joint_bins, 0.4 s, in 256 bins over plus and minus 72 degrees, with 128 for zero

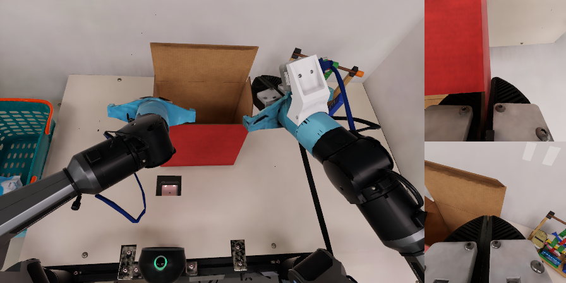R joints 26 58 -61 -18 31 12, 330 -156 338, 88 28 -38, 35 -93 11, 0. L joints -55 93 -80 49 61 112, 362 61 229, 77 7 -64, -1 100 10, 4. Camera 2 -1 711, 47 -12 -88, -5 -99 10

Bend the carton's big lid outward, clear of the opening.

140 146 123 105 121 165 0 128 128 128 128 128 128 0
